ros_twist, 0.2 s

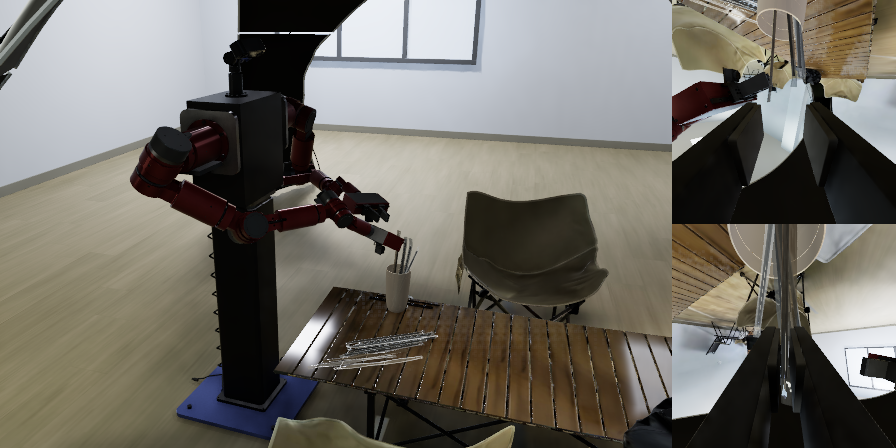R 512 90 250, 39 77 -51, -88 47 5, 6. L 425 218 286, 75 -63 -21, 61 78 -16, 31. Camera 952 -1674 976, -32 88 -34, 94 34 0

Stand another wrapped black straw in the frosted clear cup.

right_twist: {linear: {x: -0.001, y: 0.001, z: -0.039}, angular: {x: 0.00, y: 0.00, z: 0.00}}
right_gripper: {position: 0.007}
left_twist: {linear: {x: 0.000, y: 0.000, z: 0.000}, angular: {x: 0.00, y: 0.00, z: 0.00}}
left_gripper: {position: 0.029}
